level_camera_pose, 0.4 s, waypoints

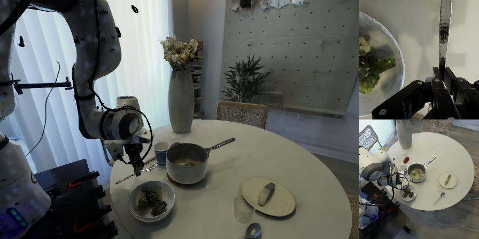R -195 510 617, 0 100 0, -56 0 83, 8. Camera 590, -1 39 92, 100 2 0
R451628404500600500444500583008

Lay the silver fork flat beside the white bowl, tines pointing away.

R451642405499600499444500583000
